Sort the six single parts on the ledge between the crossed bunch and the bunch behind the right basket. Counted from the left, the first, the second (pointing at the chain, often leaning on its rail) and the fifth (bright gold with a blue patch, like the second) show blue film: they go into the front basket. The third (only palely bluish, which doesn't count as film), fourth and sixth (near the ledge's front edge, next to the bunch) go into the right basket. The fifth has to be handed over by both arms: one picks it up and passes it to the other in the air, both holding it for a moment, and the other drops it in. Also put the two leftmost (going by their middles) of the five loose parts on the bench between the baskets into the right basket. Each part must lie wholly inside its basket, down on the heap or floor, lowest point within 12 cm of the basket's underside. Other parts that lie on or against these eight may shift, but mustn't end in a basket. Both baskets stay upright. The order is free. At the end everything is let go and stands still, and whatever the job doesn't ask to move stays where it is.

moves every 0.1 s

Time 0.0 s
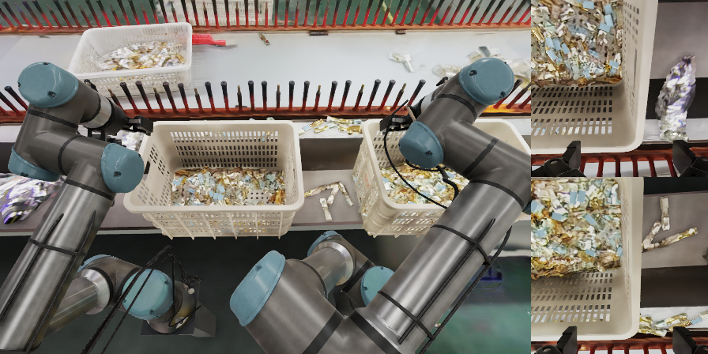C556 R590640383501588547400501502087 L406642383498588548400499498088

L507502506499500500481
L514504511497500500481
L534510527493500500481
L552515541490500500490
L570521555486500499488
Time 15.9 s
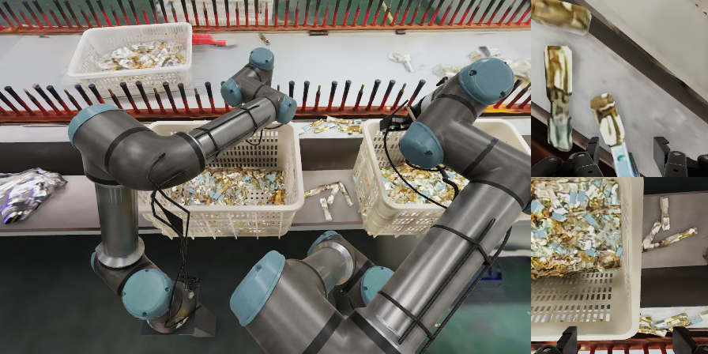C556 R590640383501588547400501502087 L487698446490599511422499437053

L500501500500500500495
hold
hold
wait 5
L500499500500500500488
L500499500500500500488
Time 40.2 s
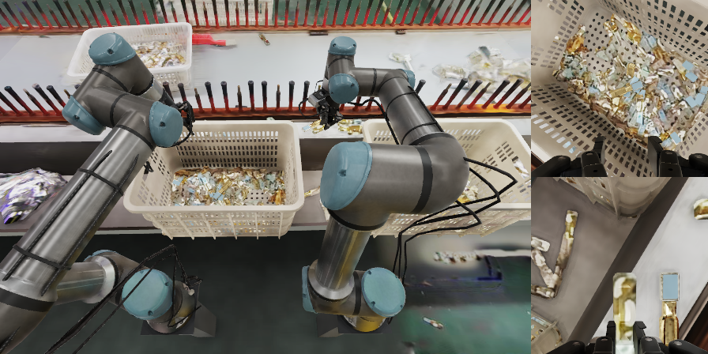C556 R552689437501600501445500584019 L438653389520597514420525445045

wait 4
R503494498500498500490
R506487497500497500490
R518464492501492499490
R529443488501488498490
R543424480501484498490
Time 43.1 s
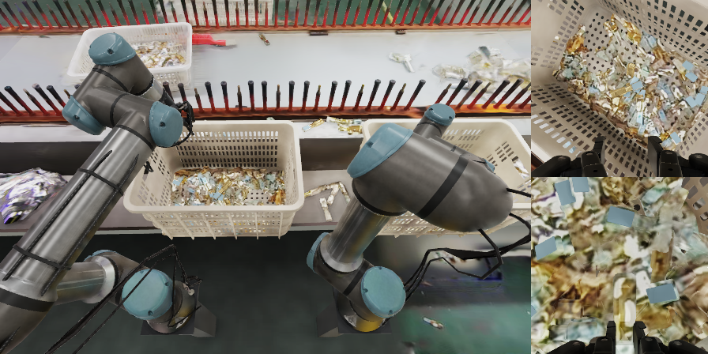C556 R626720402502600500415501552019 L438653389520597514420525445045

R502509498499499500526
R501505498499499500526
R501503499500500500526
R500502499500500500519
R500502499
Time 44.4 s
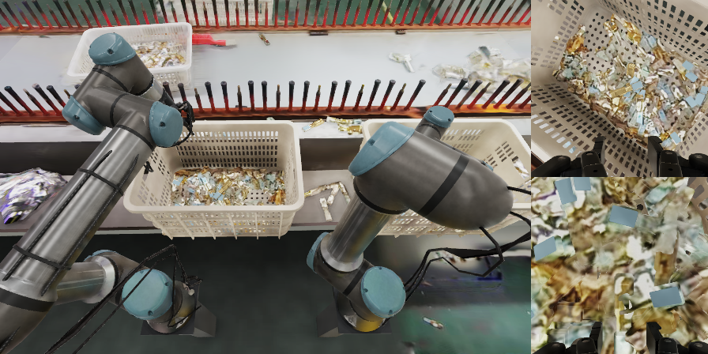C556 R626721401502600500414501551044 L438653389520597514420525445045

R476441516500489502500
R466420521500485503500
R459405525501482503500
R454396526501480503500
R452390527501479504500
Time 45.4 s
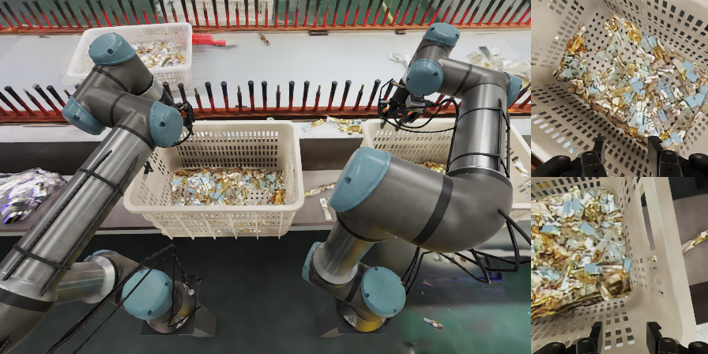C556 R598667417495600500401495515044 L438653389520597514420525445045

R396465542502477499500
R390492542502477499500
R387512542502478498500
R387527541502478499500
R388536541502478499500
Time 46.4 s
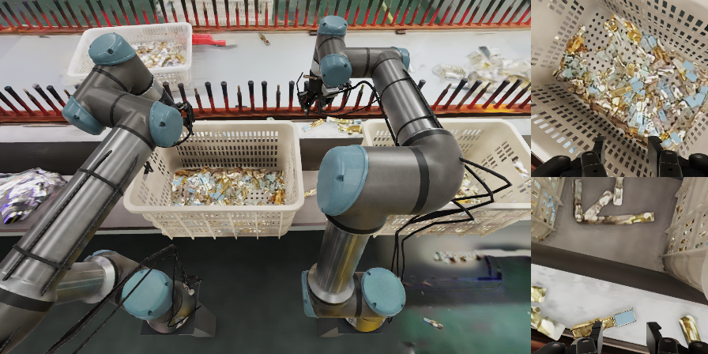C556 R538676439496600502404497472044 L438653389520597514420525445045

R473511508501495500500
R486506504
R493502502
R496501501
R498501501
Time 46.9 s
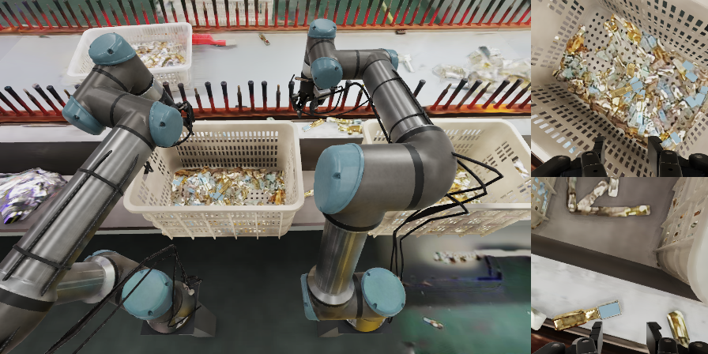C556 R533678440496600503405497468044 L438653389520597514420525445045

hold
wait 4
R494502502500498500500
R488505503500496500500
R468515508501492500500
R451523512501488500500
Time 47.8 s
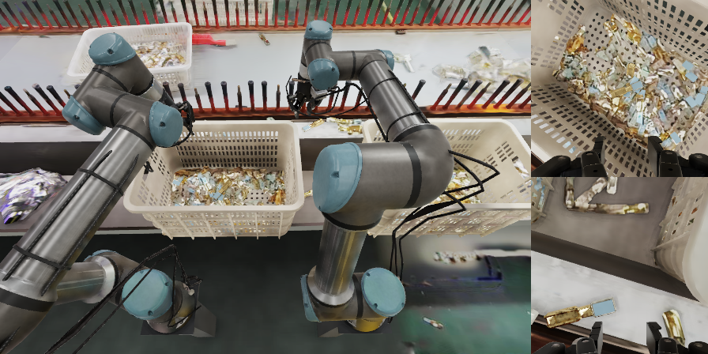C556 R529680441496600503406497466044 L438653389520597514420525445045

R439534513502485500500
R432542513503483500500
R440544511503485499500
R451543510504486499500
R466536508503490499500
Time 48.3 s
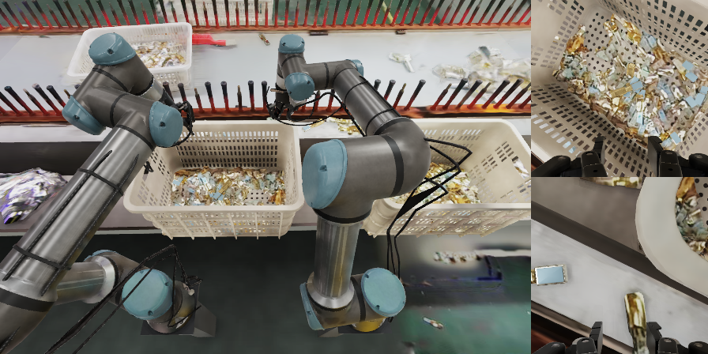C556 R512691445496600505413499451044 L438653389520597514420525445045

R477529506502492499500
R486521504502495499500
R492514503501497500500
R495509502501498500460
R498505501500499500460
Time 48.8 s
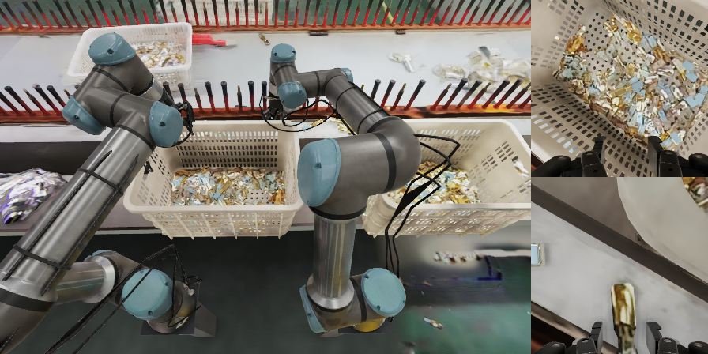C556 R507697446496600506415500447044 L438653389520597514420525445045

R499503500500499500460
hold
R501498499500499500468
R502496498499498500481
R505489495498497500481
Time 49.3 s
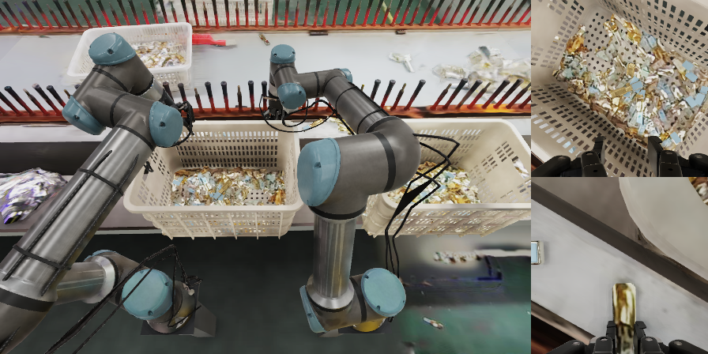C556 R507698446496600506416500446019 L438653389520597514420525445045

R509483493497495500481
R514474492497493501490
R518467492497491501490
R517468494498492501490
R516471495499493501490
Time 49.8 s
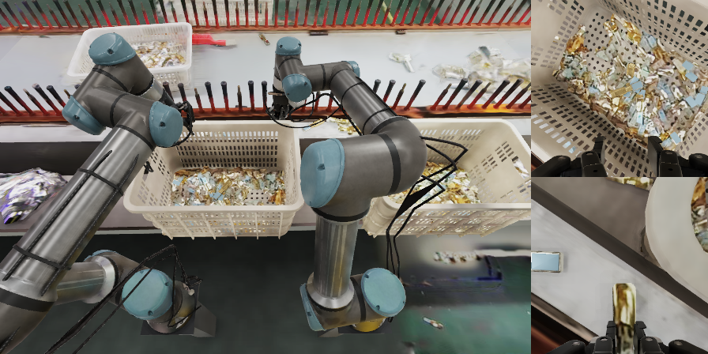C556 R511691444495600502420498440019 L438653389520597514420525445045

R512478497499495501490
R508485498500497500490
R505490499
R503494500
R502495500
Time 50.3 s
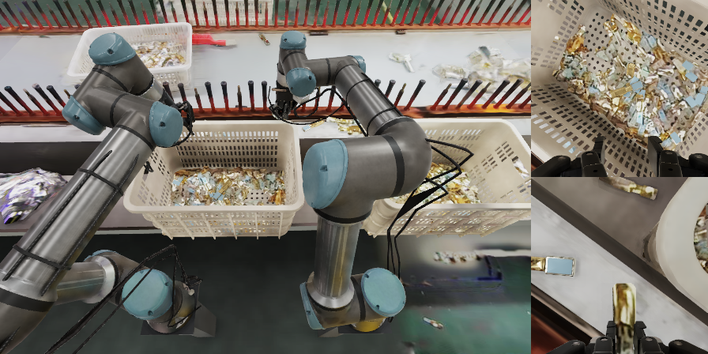C556 R513688443495600502422497437019 L438653389520597514420525445045

R501496500
R501497500
R501498500
hold
hold
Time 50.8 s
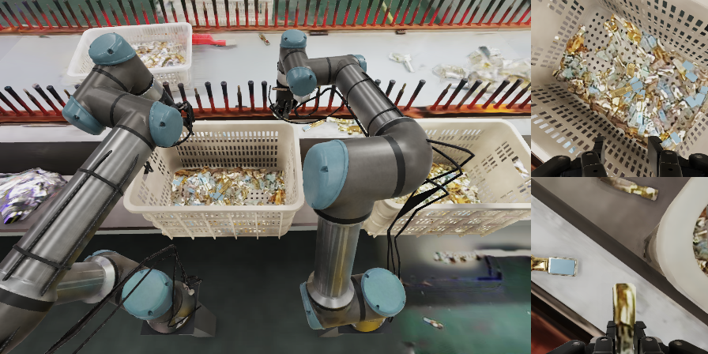C556 R513687443495600502422497437019 L438653389520597514420525445045

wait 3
R502496500499499501490
R506491499499497501490
R515478501499494501490
R523466503500491501490
R536456505501489501490
R546449506502488501490
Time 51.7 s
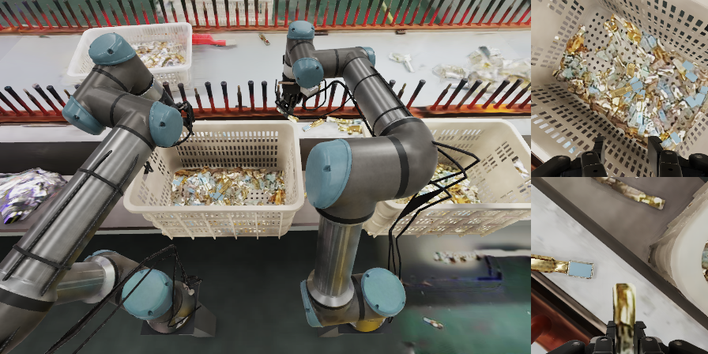C556 R519680444494600501427496432019 L438653389520597514420525445045

R560451488502486502490
R570453470502485502490
R581460454502485503490
R588466443501485503490
R593472439501486503490
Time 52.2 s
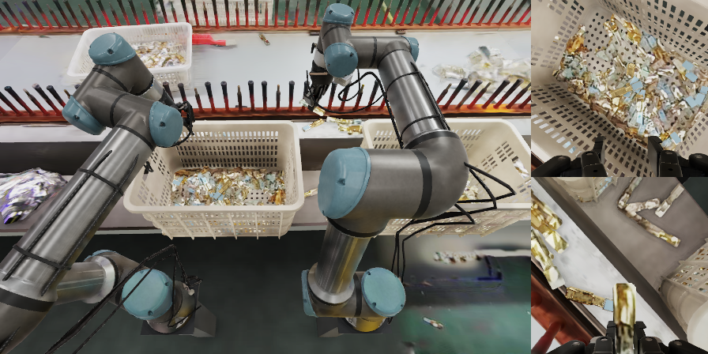C556 R541666436491600502438496422019 L438653389520597514420525445045

R597476438501486503490
R599481438502486503490
R600484438502487504490
R602489439502487505490
R603493440502487505490
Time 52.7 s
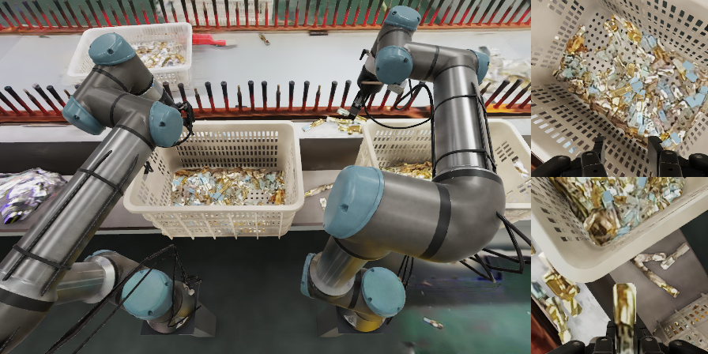C556 R572660418487599503449496414019 L438653389520597514420525445045

R603501440502487506490
R602508440502487505490
R588530442502486504490
R573549443502486502490
R554573446501485500490
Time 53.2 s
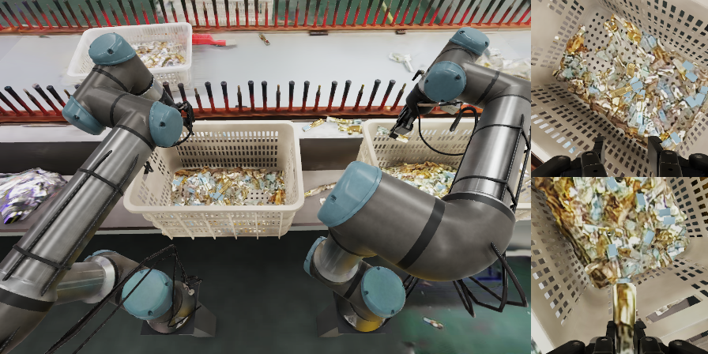C556 R600665401482598502462495407019 L438653389520597514420525445045

R539589450501485498490
R528601452500485497490
R521607454500485497490
R517609456500485497490
R514609457499486497490
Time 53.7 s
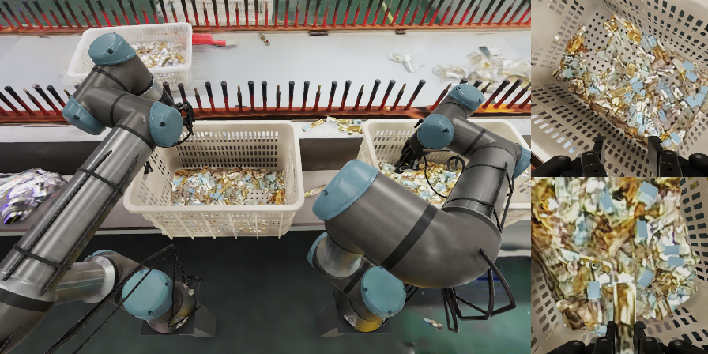C556 R610694388485599500477497403019 L438653389520597514420525445045

R511597463499488497490
R509585468499490497490
R506565475499492498490
R504549481500494498490
R502533487500496499490
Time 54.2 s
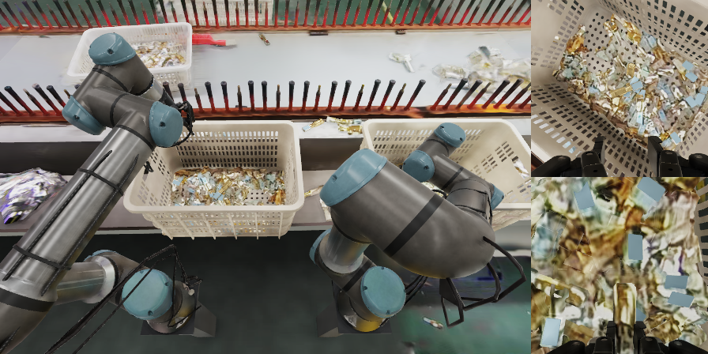C556 R613718379488599498487497401019 L438653389520597514420525445045

R501522491
R501514495500498500526
R500508497500499500526
R500505498500499500526
R500503499499500500526
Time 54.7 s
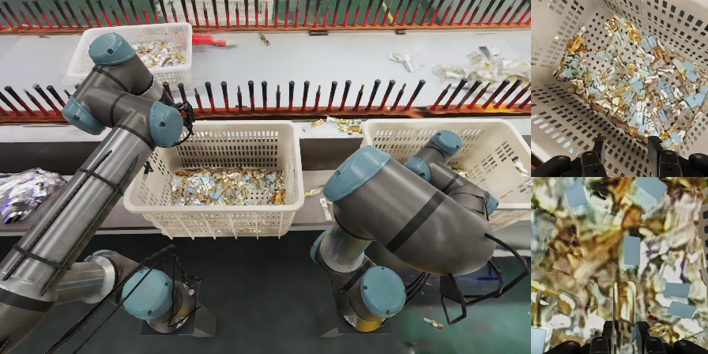C556 R613722377488599499489497401033 L438653389520597514420525445045

R500502499499500500519
hold
hold
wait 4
R498493501
R497487500501501500500
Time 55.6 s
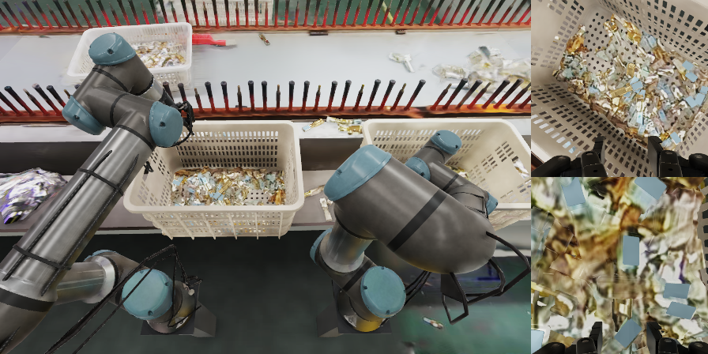C556 R613722377488599497489496401045 L438653389520597514420525445045

R491463500501504499500
R486442499501507499500
R480419499502510499500
R476402498502512498500
R472392497502513498500
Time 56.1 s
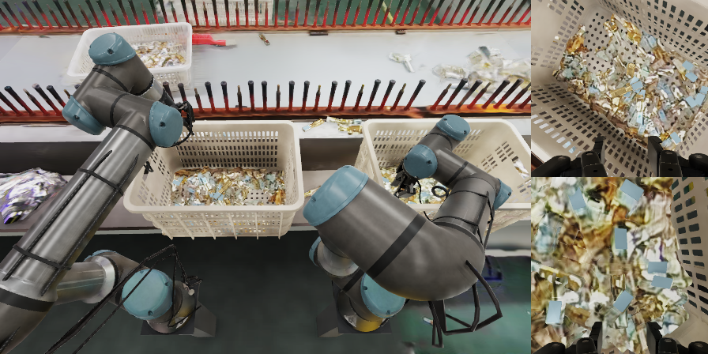C556 R609704377489599500481497402045 L438653389520597514420525445045

R470386497502514498500
R466384496502515498500
R463383496502516498500
R449399496503518497500
R436415496504519497500
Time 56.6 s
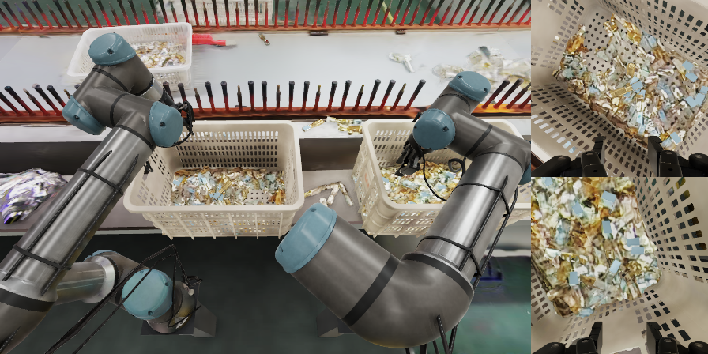C556 R599670376492600503466500406045 L438653389520597514420525445045

R419445496506522497500
R406470496507524496500
R407504496507526497500
R412531495507528498500
R429563496507531500500
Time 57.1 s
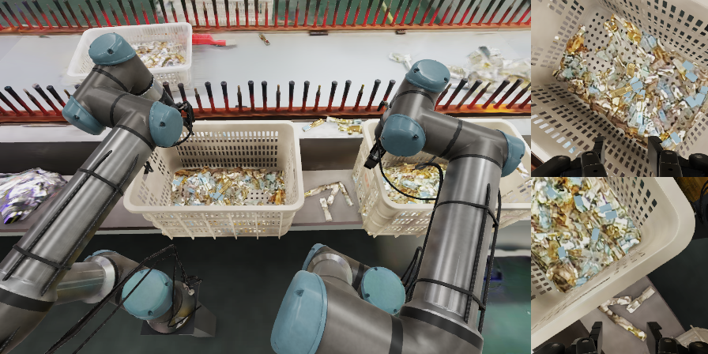C556 R573664375497599511443507418045 L438653389520597514420525445045

R444586496506533501500
R457602496506534502500
R466612496506534503500
R473616496505533504500
R479617497505532506500
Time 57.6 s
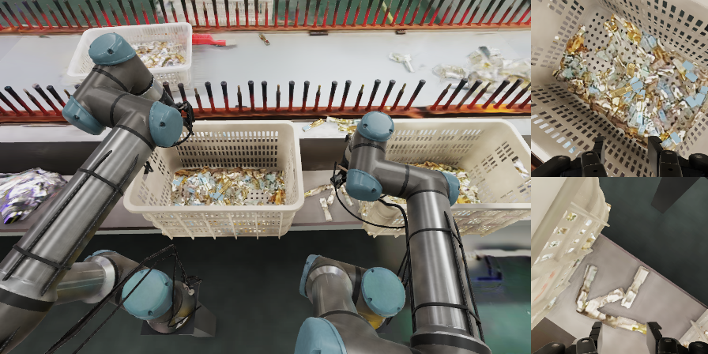C556 R560693374500598517418510443045 L438653389520597514420525445045

R485610497504528507500
R490603498504525507500
R493581498503519506500
R496562498502514505500
R498540498501509503500
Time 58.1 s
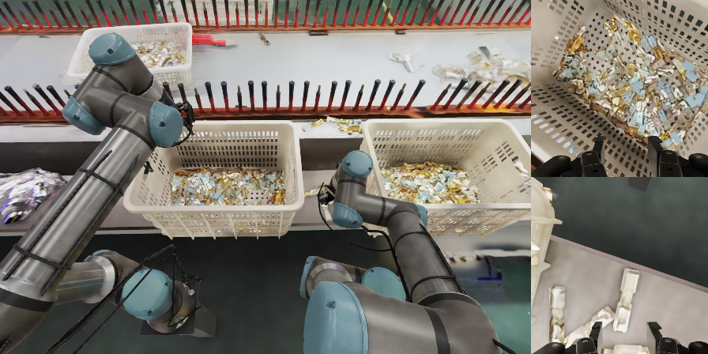C556 R557721374498598521407506465045 L438653389520597514420525445045

R499523498501506502500
R500512499501503501500
R500506499
R500503499
R500502499
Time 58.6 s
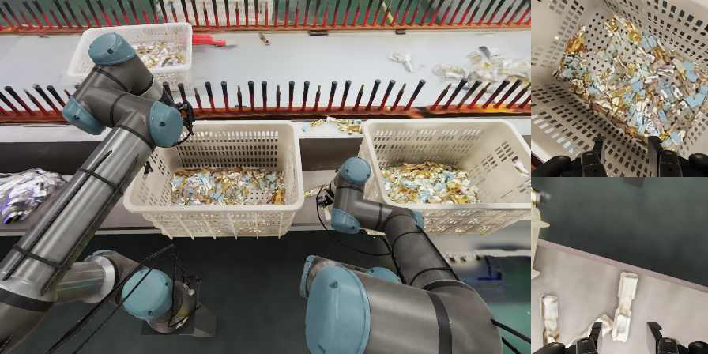C556 R557725374498598522405505468045 L438653389520597514420525445045

hold
hold
hold
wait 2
R500504501500501501495
R500509501500502501495
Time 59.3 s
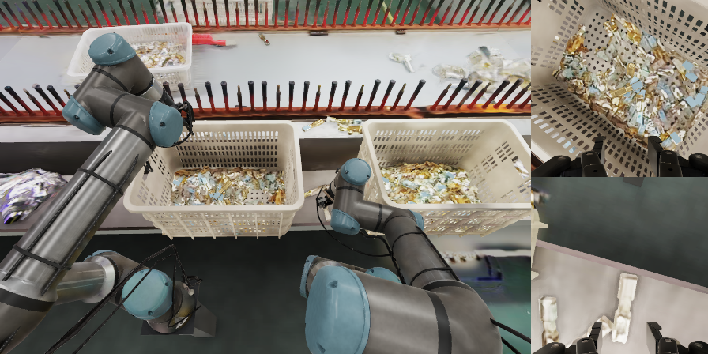C556 R557726374498597522405505468045 L438653389520597514420525445045

R500521502500506502495
R500533502500509503490
R500538503500510504500
R500540504500510504500
R499534504500509503500
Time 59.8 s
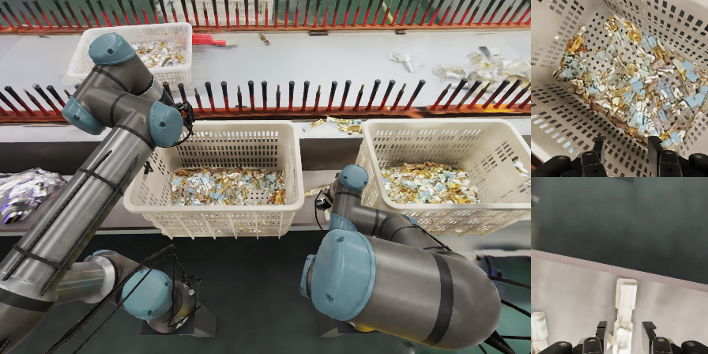C556 R557735375496597522403502476035 L438653389520597514420525445045

R499528503500507503504
R499520502500505502505
R500514501500503501505
R500508501500502501465
R500505500500501500461
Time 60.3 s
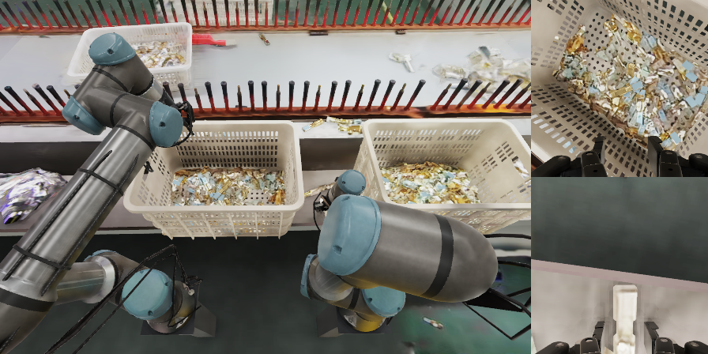C556 R556741375496597523402500481040 L438653389520597514420525445045

R500503500500501500460
R500502500500501500460
R499497500500501500473
R499492499500500500481
R498477498500500500481
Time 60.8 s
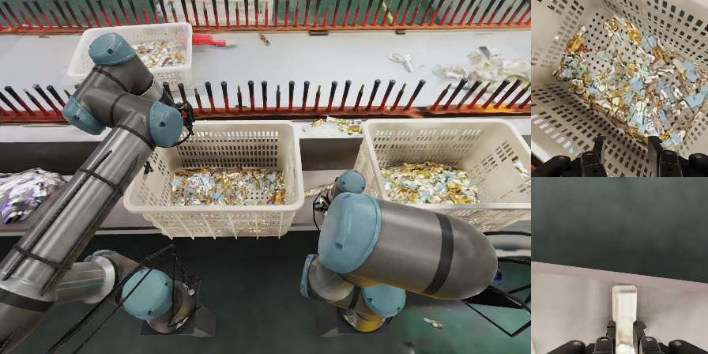C556 R556741375496597523402500482019 L438653389520597514420525445045

R498463499501501499481
R498459499
R499460499
R499471499
R500481500
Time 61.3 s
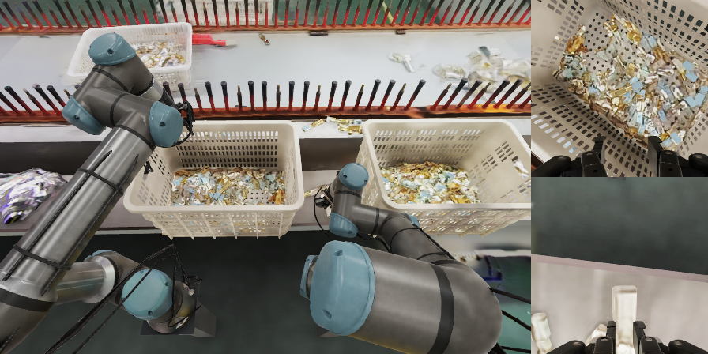C556 R556731375497597523401501483019 L438653389520597514420525445045

R500489500
R500494500
R500496500
R500497500
hold
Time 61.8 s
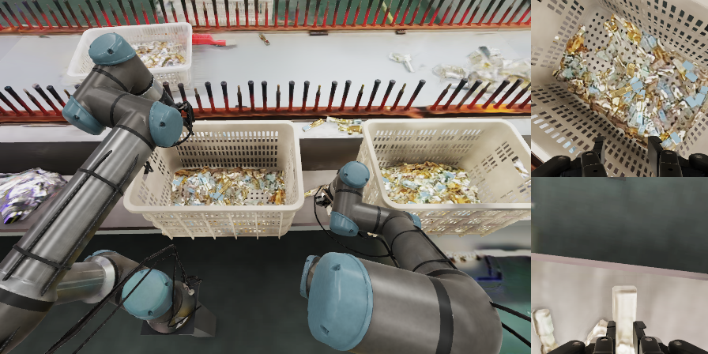C556 R556729375497597523401501483019 L438653389520597514420525445045

hold
hold
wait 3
R500495500
R500488500
R501468501500501499490
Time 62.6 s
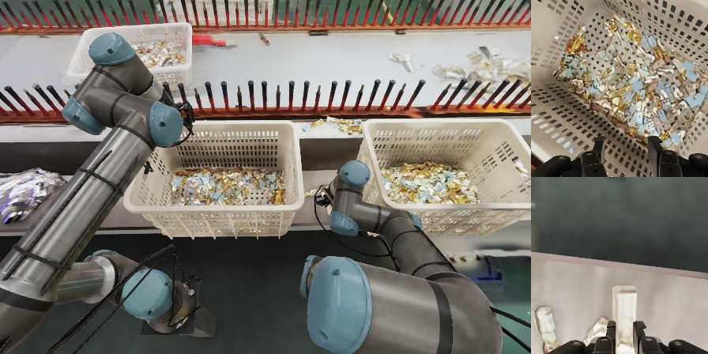C556 R556727375497597524401501483019 L438653389520597514420525445045

R502449501500502498490
R504425502500504497490
R506407502499505497490
R511394502499506497490
R514386502498506498490
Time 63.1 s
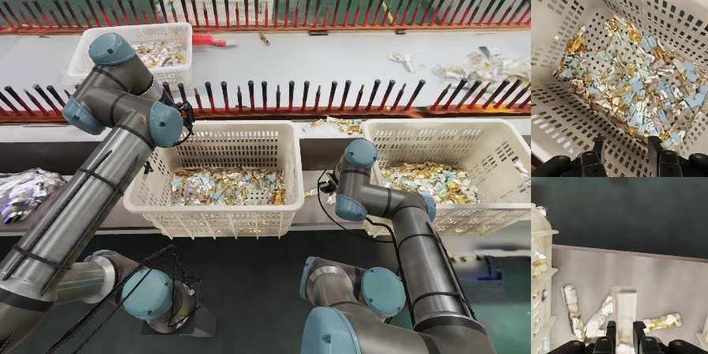C556 R558705376500597523401504486019 L438653389520597514420525445045

R521383503498506499490
R526382503498507499490
R536387504498507500490
R545392504498507501490
R562414505498507502490
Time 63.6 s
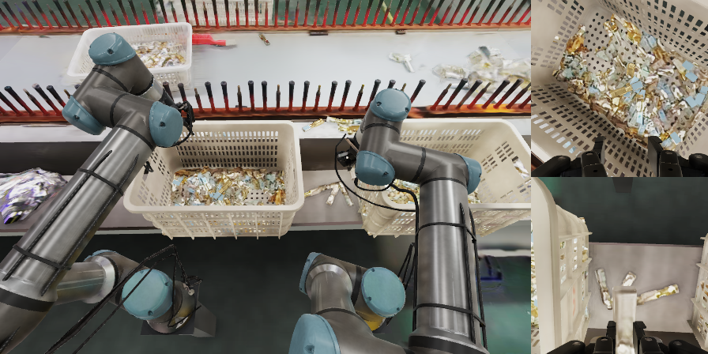C556 R567670378503598521400504493019 L438653389520597514420525445045

R576435505498506503490
R588470506498505503490
R595498506497504503490
R593532507496503503490
R589558507495503503490
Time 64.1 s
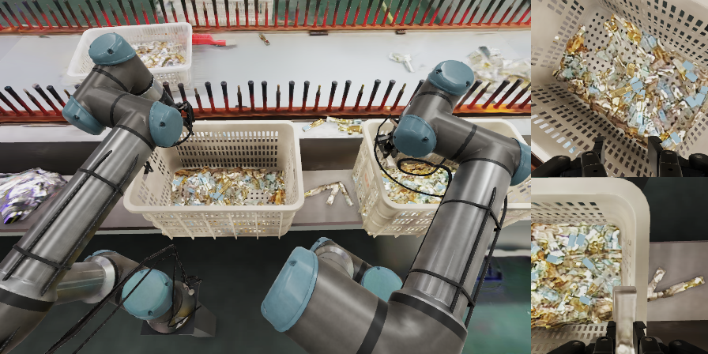C556 R592662381501598518400501498019 L438653389520597514420525445045

R581578507495502502490
R574592506494501502490
R568599506494501502490
R565602505494501502490
R562602505494501502490
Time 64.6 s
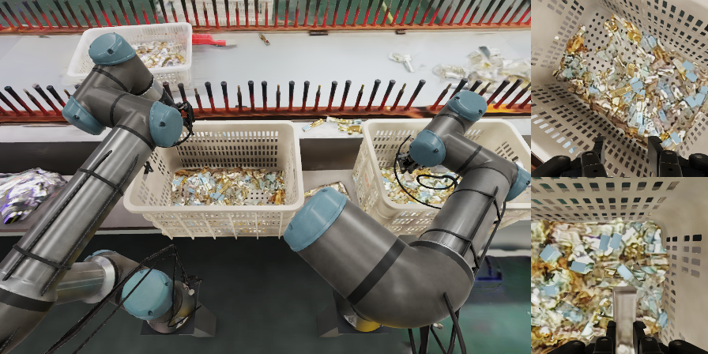C556 R615689384499599512400499500019 L438653389520597514420525445045

R560601505494501502490
R552589504495501502490
R545578503495500501490
R534560502496500501490
R525545501
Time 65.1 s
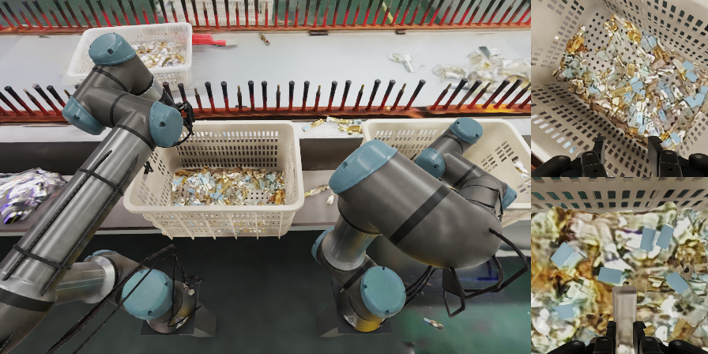C556 R630714386498600507400498500019 L438653389520597514420525445045

R516531501
R511520500
R506512500499500501526
R503507500500500500526
R501505499500500500526
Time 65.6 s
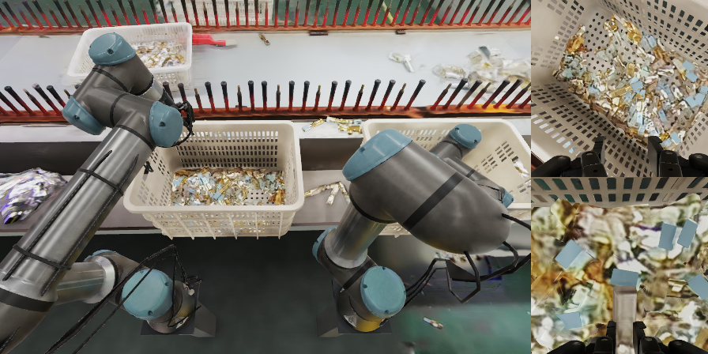C556 R633720386498600506400498500022 L438653389520597514420525445045

R501503500500500500526
R500502499500501500519
R500502499500501500505
hold
hold
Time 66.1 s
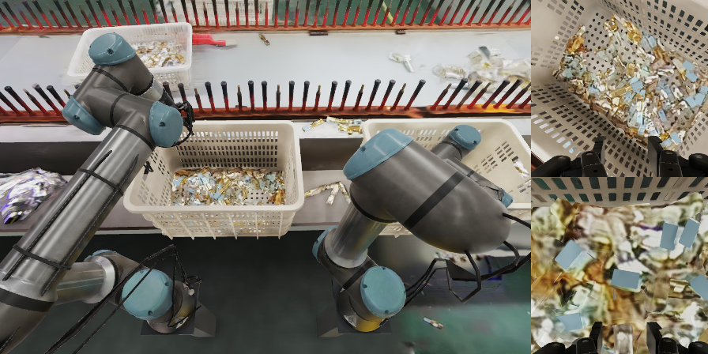C556 R633720386498600506400498501045 L438653389520597514420525445045

hold
hold
hold
R497492501501500500535
R493484501501501500535
R482462501504503500535
